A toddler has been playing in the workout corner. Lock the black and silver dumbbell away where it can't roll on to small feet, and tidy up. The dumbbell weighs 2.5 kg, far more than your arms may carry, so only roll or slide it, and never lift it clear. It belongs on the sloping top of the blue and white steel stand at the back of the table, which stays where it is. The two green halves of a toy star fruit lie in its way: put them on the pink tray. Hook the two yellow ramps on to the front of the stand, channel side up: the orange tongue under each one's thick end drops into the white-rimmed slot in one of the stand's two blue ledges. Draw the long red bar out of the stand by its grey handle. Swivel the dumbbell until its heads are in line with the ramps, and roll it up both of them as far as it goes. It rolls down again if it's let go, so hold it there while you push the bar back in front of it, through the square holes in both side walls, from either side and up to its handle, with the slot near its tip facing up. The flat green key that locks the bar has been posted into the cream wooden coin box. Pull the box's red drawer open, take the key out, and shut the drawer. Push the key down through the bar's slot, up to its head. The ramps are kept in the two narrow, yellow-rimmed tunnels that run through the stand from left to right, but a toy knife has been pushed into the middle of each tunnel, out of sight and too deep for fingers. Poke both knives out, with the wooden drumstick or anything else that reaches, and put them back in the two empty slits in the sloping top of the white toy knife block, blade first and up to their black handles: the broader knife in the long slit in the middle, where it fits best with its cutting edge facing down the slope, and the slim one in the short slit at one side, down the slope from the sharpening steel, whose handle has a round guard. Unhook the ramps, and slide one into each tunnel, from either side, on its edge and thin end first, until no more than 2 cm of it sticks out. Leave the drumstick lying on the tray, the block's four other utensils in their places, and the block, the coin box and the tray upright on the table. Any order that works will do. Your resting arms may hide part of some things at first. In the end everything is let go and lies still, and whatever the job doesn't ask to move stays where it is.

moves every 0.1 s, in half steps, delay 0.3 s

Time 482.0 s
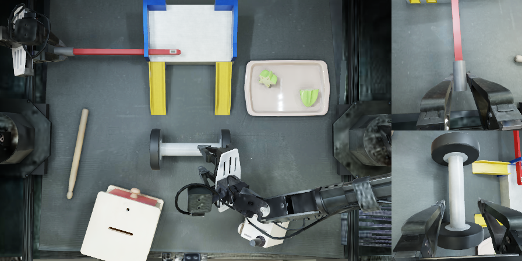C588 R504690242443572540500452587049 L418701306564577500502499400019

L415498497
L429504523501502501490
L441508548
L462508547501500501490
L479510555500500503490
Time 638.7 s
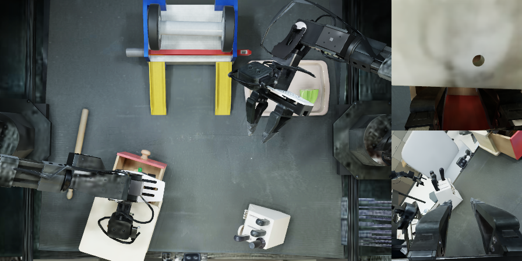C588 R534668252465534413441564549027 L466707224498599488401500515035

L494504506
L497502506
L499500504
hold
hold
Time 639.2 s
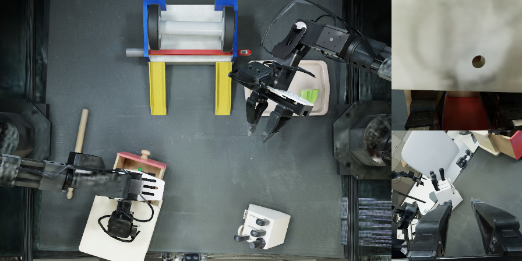C588 R534668252465534413441564549027 L466708225498599488401500515035

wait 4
L500504500
L500510500
L499516499
L500518500
L499518499
L500518500
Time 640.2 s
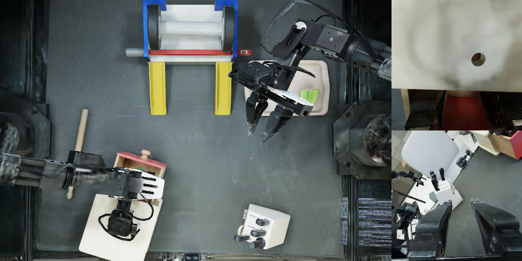C588 R534668252465534413441564549027 L466709225498599487401500515035

L499512499
L500500500
L500500500
L500498500
hold
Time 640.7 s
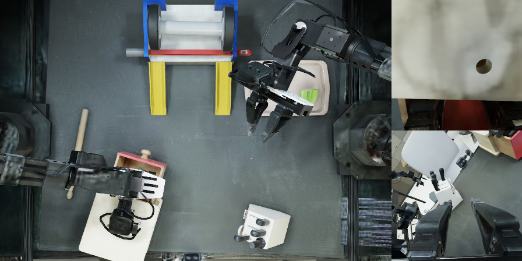C588 R534668252465534413441564549027 L466711225498599487401500515036

hold
L500500500500500500477
L500498500500500500477
L500500500500500500487
L500500500500500500489
L503500500500500500489
L503498500500500497489
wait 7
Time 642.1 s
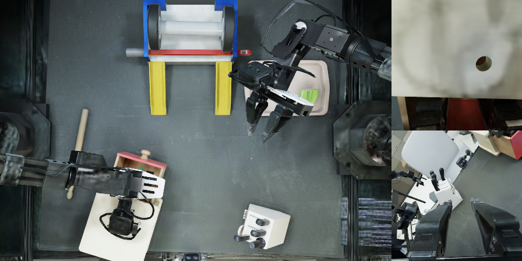C588 R534668252465534413441564549027 L466711225499599487401501515025

R500496500504498499500 L497488500
R499492501508496497500 L497476500
R499488501510494499500 L500468500
R497486500511494500500 L503464500
R497486497513494501500 L508458497
R497486497514494500500 L511458497
R496486499514494500500 L511456497
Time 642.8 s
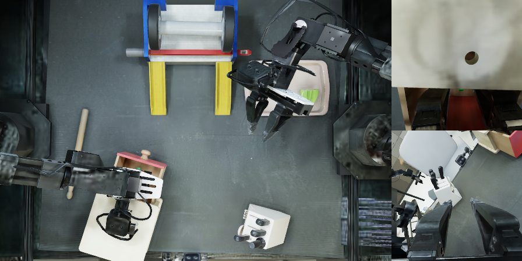C588 R534667253467538414441563551027 L465707226498599488401500516025

R496486499514494500500 L510458496
R497488497511496500500 L510458496
R496488499513496499500 L510458496
R496490501513496499500 L510456496
R494488500514496500500 L508456497
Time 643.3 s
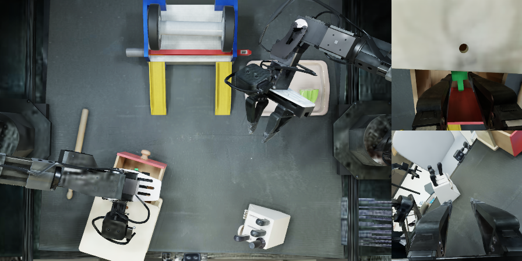C588 R534665252470546416440559554027 L465700226498599488401500516025

R496490499513494499500 L510456496
R494488500513494499500 L510456496
R493490499513494499500 L510456499
R496488499513496499500 L508458497
R494488497516496499500 L517460503496496499490
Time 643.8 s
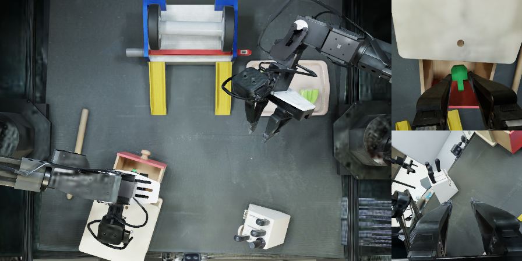C588 R533664253474553419440556557027 L465693226498599488401500516025

R493488501517496497500 L521464510492494500490
R492488500518496499500 L525466517490492501490
R492488500518494499500 L525468520490492501490
R492488500520496497500 L524472518490490501490
R492488500514496497500 L521478510490494501490
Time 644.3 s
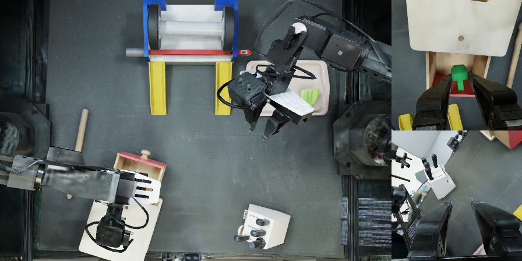C588 R533662253478562424440553560027 L466686227497599485401499513025

R492488500516498499500 L521488513489494503490
R490488501517498497500 L525490517486492503490
R490490501520498497500 L531492523483490503490
R489490500520498497500 L531494525482490504490
R489488500520498497500 L530492521483490503490
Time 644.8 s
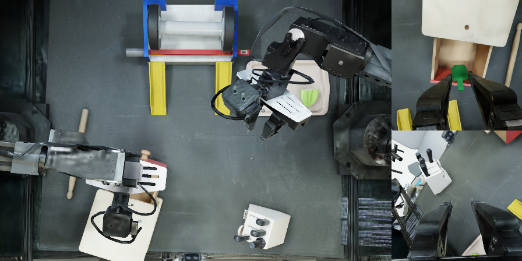C588 R532661253482570431441548565027 L469682231496597477400498507025

R487488501520498497500 L528494520483492503490
R487488501521500499500 L528494520483494503490
R487490501521500499500 L530492521482494501490
R487490504523500497500 L530492524480492503490
R489490503520500497500 L527492521482492501490
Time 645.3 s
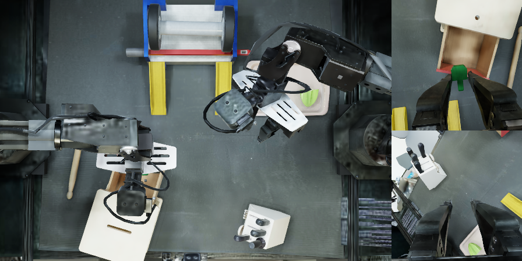C588 R531661253487580441443542570027 L474681237495594465400495501025

R486488503518502499500 L525494520480494500490
R484490504520502500500 L528494520482494499490
R484492501521502499500 L528494523479494499490
R484492501523502497500 L530492524479494499490
R484494501518502499500 L525492520482494499490
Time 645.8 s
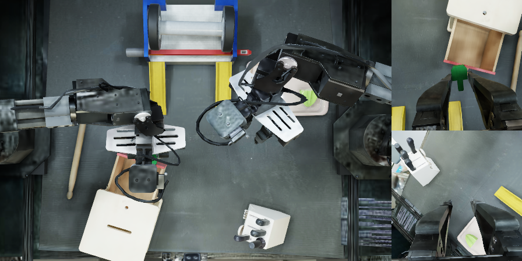C588 R529660254490587453445535576027 L478681242496588453400493496025

R483496503517502500500 L525492520482496496490
R482496507520504500500 L527492521480496494490
R480498506521506499500 L530492524479496496490
R480498503523506500500 L528492525479494496490
R483498503518504499500 L524494518482496496490
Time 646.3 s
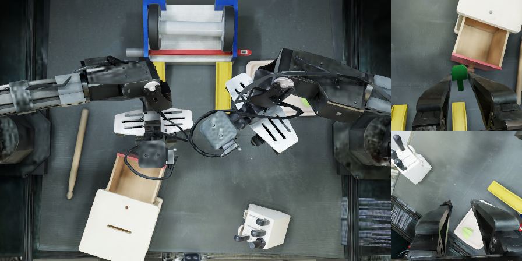C588 R527659254492593465448526581027 L482681247499581442400494493025

R482498501517504500500 L524490518482496493490
R479498504520506500500 L527490521480496491490
R479496504521506501500 L528492525480496491490
R476498504523506503500 L530492527479496493490
R480498503517504503500 L525490520483498492490
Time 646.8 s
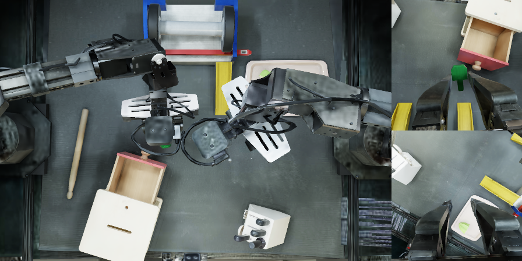C588 R525659255493597479452515586027 L486680251503573432401495490025

R479498504517504503500 L524490521483498492490
R480498506520506503500 L524490521482498490490
R476498504523508503500 L528492525480496489490
R475498503523506503500 L530490527479496487490
R477500503518504504500 L523490523484498490490
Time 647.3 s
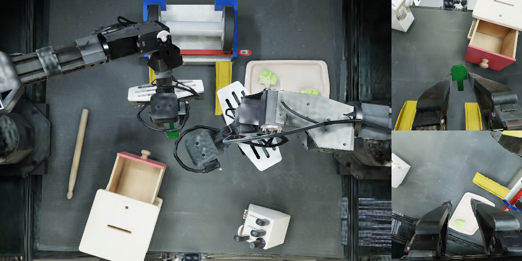C588 R523660256493599492456504590027 L490680256508563423401498488025

R479498504517504506500 L523490523486498489490
R476498504517506506500 L524490521484498487490
R476498504520508506500 L527490527483498486490
R475500503520506506500 L527486530484496484490
R473498504520506506500 L528486531484496484490
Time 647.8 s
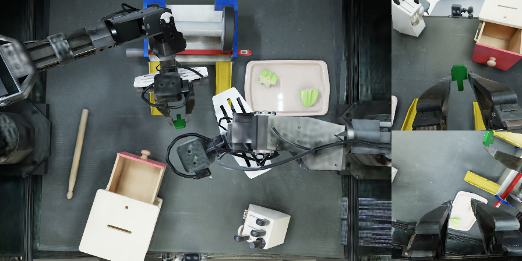C588 R520660257493600505460492591027 L494680261514554417401503486025

R469500506524508507500 L521488518489498489490
R462504507528510509500 L513488510493500493490
R460504506530510510500 L507490501
R460504506528508511500 L506490500
R460502506525506511500 L507490501
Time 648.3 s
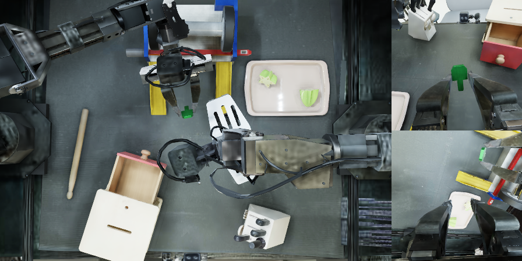C588 R516662258492598521467478592027 L498680266519545413402508483025

R462502507523506511500 L506490500
R465500507521506510500 L504492501
R469500506517504508500 L503496500
R472498503514502508500
R473498504511502508500
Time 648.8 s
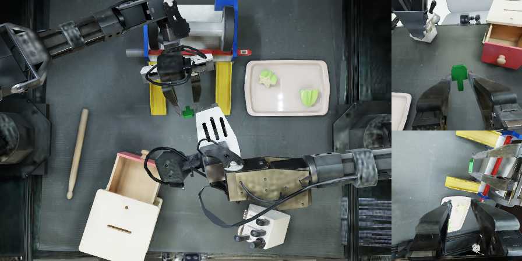C588 R510665259491592538473461588027 L498679266519544412402510483025

R475498503510502510500
R475498503508502508500
R475496500508502508500
R477494503510502507500
R477494500508500508500
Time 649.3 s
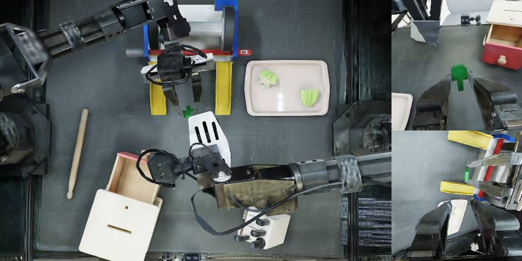C588 R507667260490589544476455586027 L499679266520544412402510483025

R480492500507500507500
R480494500507502507500
R480492500507502507500
R480492500507502507500
R480492500507500507500
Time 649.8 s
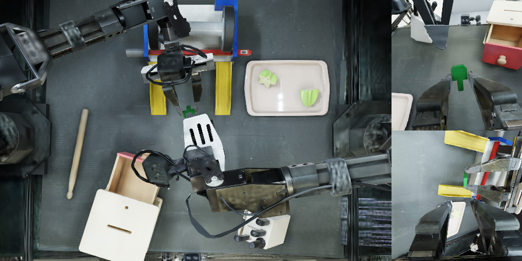C588 R504668260490587547478451585027 L499679266520544412402510483025

R480492500507500510500
R480490503507500510500
R480492500507500507500
R482494501507502507500
R482494499507502507500
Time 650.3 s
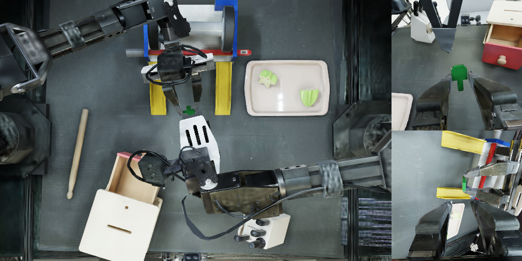C588 R502669261489586550480449583027 L499679266520544412402510483025

R484490499504500507500
R487490499504500507500
R489486500504500507500
R489488500503500506500
R490488499503498506500
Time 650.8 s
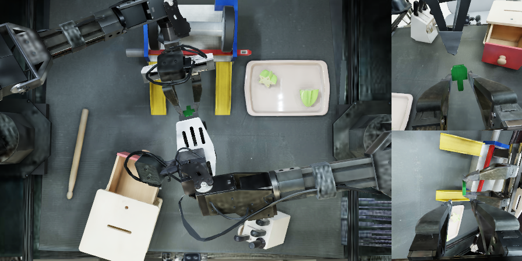C588 R501670261489585552481447582027 L499679266520544412402510483025

R490488499503498506500
R493490499
R493490499
R497494500
R499494501
